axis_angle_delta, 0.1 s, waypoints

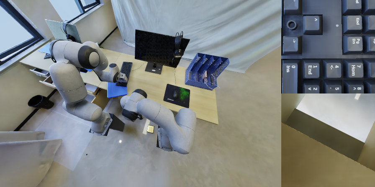R 322 -16 -156, 95 -25 -18, 14 87 -46, 0. L 453 282 44, 5 0 -100, 6 -100 0, 0. Camera -90 -80 867, 46 9 -88, 19 -98 0

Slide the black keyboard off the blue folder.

right position: -3.3 -0.7 1.3; rotation: -0.92 0.10 0.38 8.3
left position: -5.6 -3.1 -1.3; rotation: -0.03 0.93 0.36 2.7
